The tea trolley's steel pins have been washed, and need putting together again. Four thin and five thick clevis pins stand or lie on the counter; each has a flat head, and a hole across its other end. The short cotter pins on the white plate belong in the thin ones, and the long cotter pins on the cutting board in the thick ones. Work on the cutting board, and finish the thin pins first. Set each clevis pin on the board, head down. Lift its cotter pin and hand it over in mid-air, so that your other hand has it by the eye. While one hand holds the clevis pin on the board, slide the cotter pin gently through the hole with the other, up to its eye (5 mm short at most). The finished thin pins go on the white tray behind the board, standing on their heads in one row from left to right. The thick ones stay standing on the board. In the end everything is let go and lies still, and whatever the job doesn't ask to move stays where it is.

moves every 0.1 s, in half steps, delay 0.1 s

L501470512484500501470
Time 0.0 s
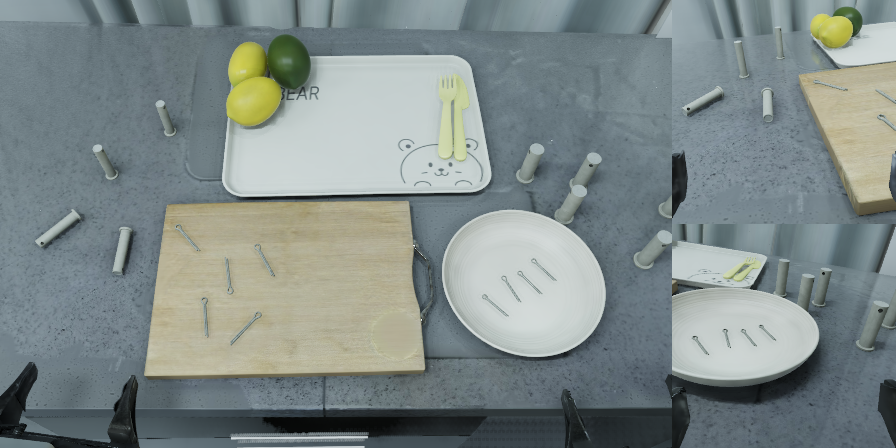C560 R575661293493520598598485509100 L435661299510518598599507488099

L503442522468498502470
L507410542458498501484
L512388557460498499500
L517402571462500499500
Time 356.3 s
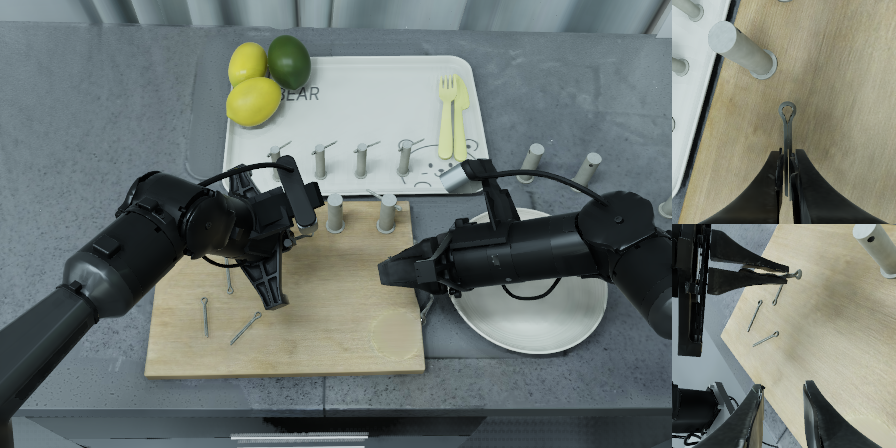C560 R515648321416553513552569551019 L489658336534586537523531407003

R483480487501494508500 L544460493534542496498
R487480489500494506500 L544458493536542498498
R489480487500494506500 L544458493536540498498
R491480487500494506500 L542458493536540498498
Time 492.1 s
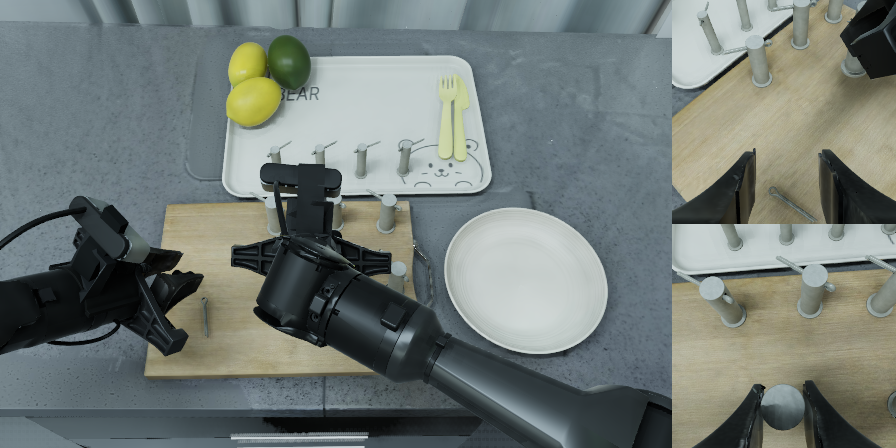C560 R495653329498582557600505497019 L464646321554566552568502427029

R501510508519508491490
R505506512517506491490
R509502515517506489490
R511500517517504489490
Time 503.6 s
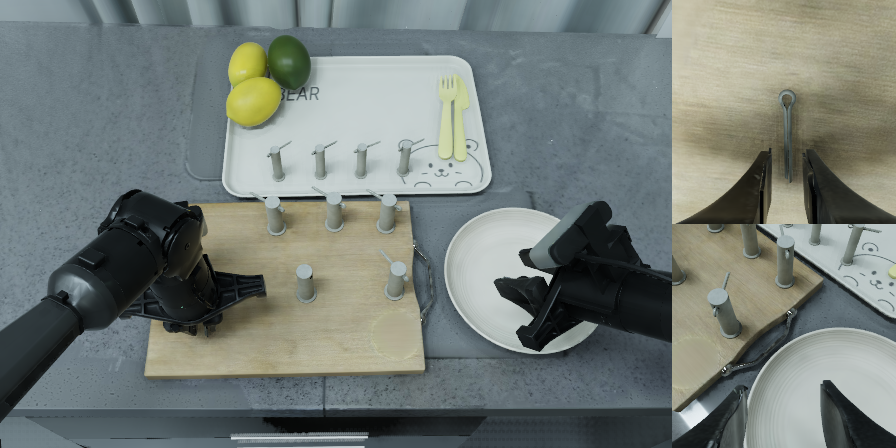C560 R548647320448568552570499572037 L463673316500600502599500515013

L498514506
L498510506
L498508506
L498508506
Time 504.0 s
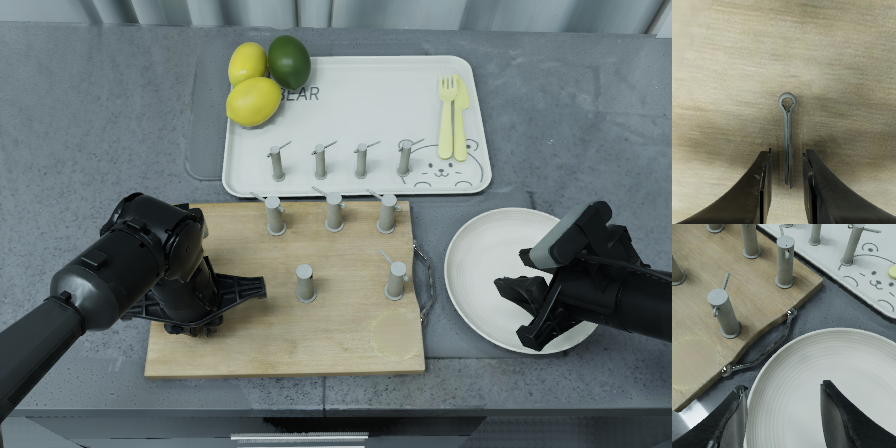C560 R548647320448568552570499572037 L463674316500600502599500515013

L498506506
L498504504
L500500500
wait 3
L500500500500500500487
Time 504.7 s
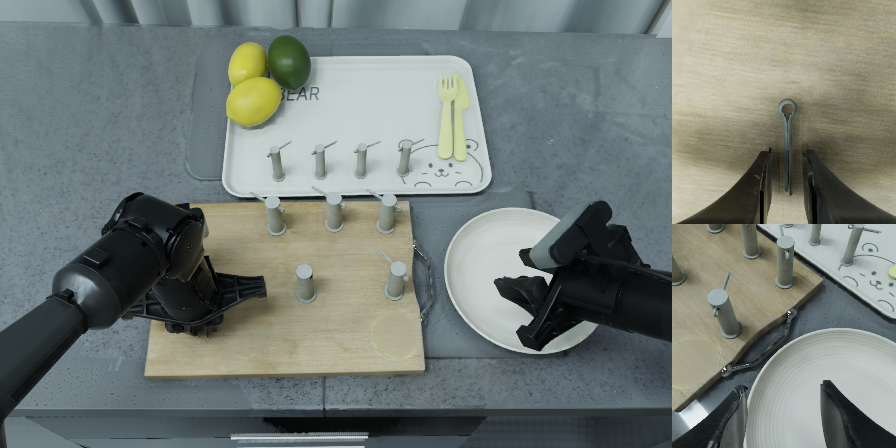C560 R548647320448568552570499572037 L463674317500600502599500515013

L500500500500500500487
hold
hold
hold
R494490502496500504482 L509476515506504496498
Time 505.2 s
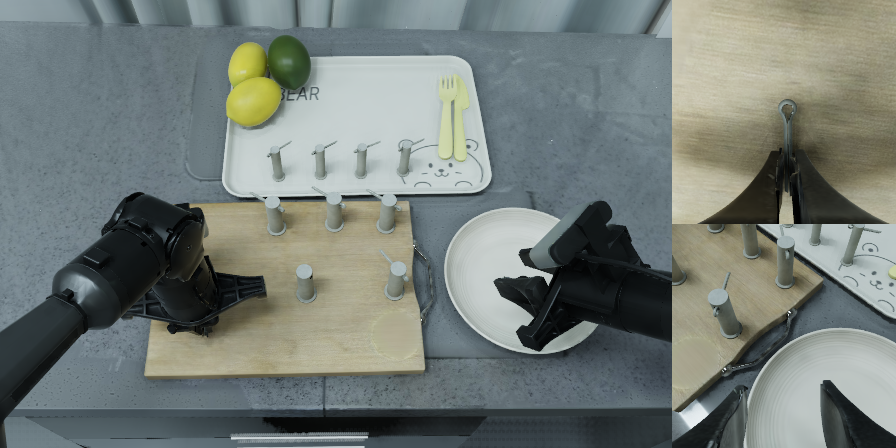C560 R548647320448568552570499572037 L463674317500600502599500515003

R486480507491500511482 L520452531514506493498
R486482507491500509490 L520452531514506493498
R482488507487502511500 L528446532517516489498
R478490507485502513500 L536442532521526487498
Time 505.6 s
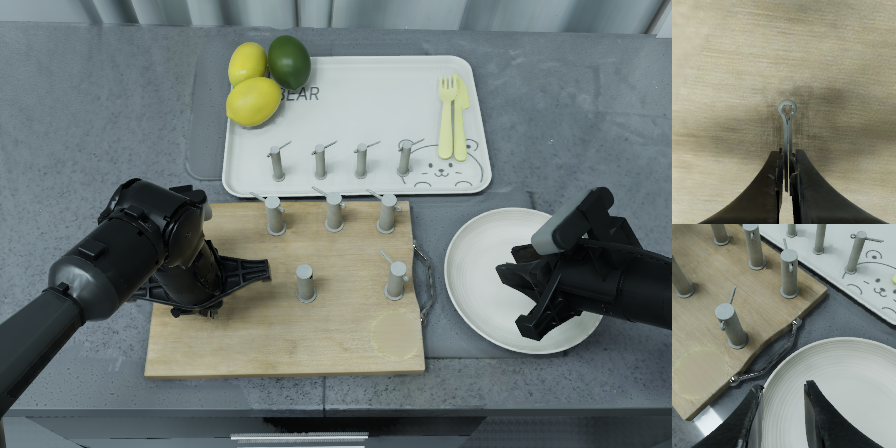C560 R547644320445567550570503572020 L465670322503600508599496512003

R474490508483502515500 L544440533525538486498
R472490508483502515500 L548442529525542486498
R470490508483502515500 L548446525527546486498
R468488508481502515500 L552448523527548486498
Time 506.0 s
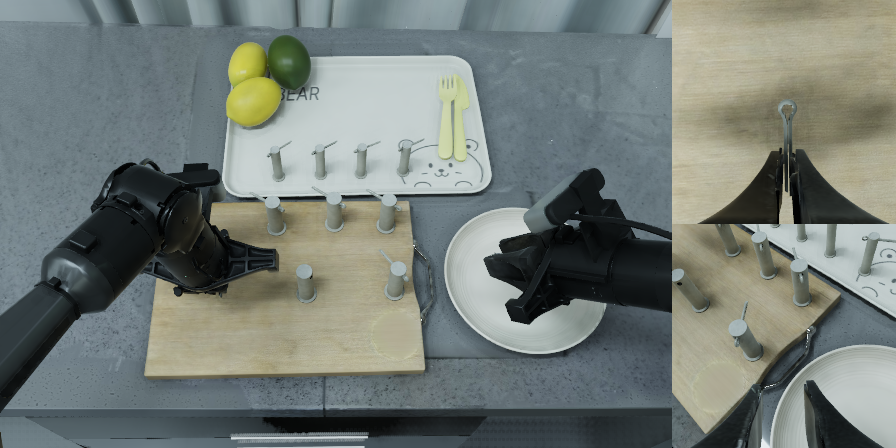C560 R543642322442568545570514570020 L469664326509598516599492493003

R468490506481502517500 L551452519527548486498
R468490506481502517500 L551452517527548488498
R468492504481502517500 L551454515529548488498
R466490504481502515500 L551452515531548488498
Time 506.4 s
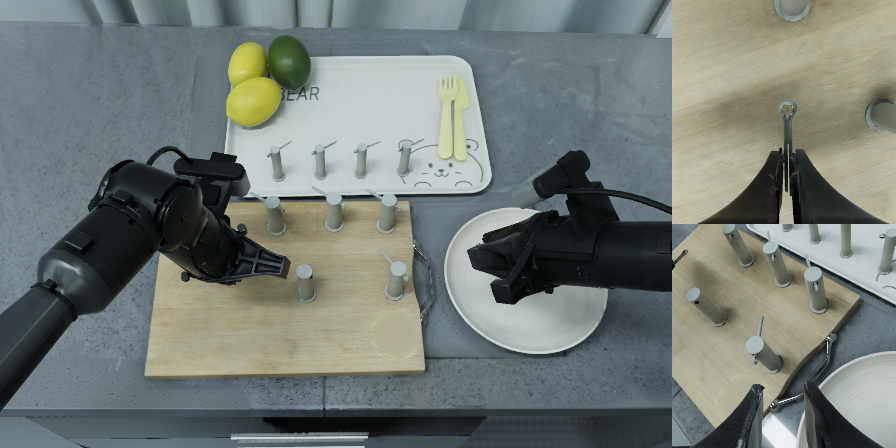C560 R539641323438568539570526567020 L474661328517596521594491467003

R464490502479502515500 L551454513531548488498
R464490500479502515500 L551456511531548490498
R464492498479500515500 L551458509531546490498
R464492498481500515500 L549458507532546492498
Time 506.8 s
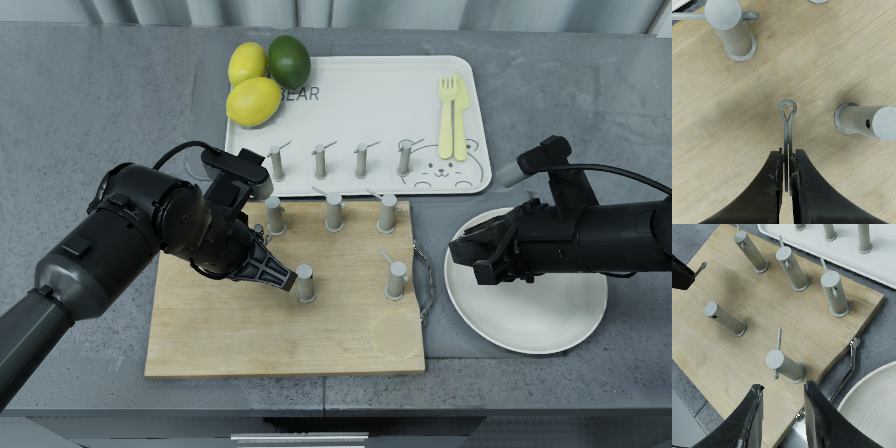C560 R534641325434568532569537562020 L479658330525593526582494443003

R464492496481500515500 L548460505532546492498
R462492497479500515500 L548460505532546492498
R462492495479498513500 L548460503534546492498
R461494493479498513500 L546460503534544492498
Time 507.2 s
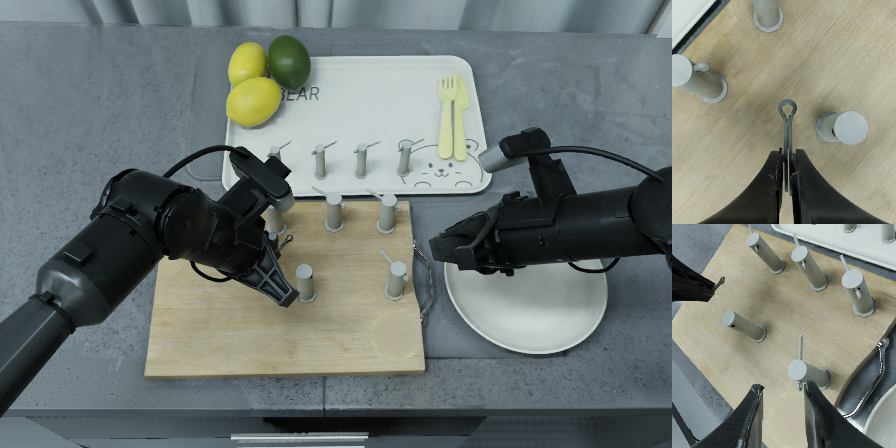C560 R529641325430567525567548557020 L484656330532590529564502423003

R461494491479498513500 L546460503536544492498
R461494489479498513500 L546458503536544492497
R461494487481496511500 L546458503536542492497
R463494484483496511500 L544458503536542492497
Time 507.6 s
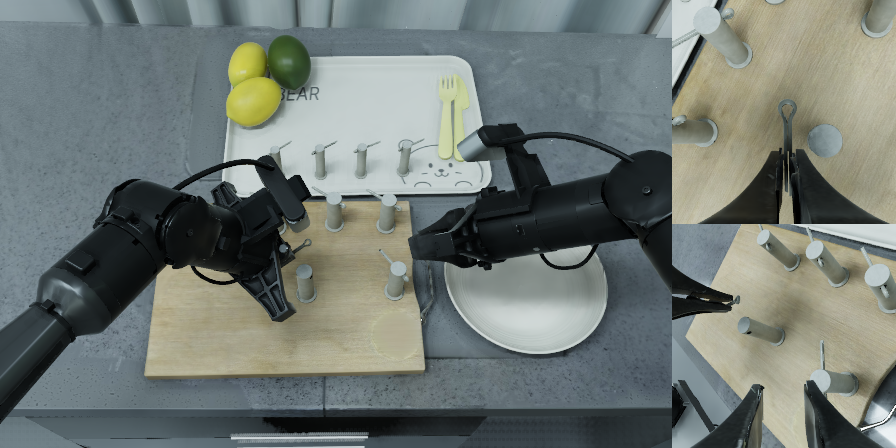C560 R523642326428566518565557551020 L488655330538587531542514410003

R467494482485496509500 L544458501538540492497
R471494482487496509500 L542458501538540494497
R473492482489496509500 L542456501540540493497
R475492484491494509500 L542456501540538493497
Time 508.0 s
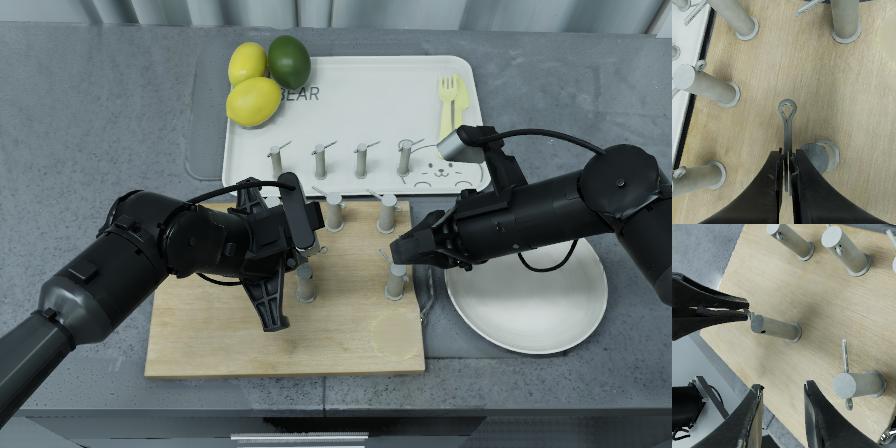C560 R519644325426566512563562546020 L492655329544583533518528406003

R477492483492494507500 L540458501540538493497
R479492481492494507500 L540458501540538493497
R481492481494496506500 L538458501542536495497
R483492481494496506500 L536458502542536495497
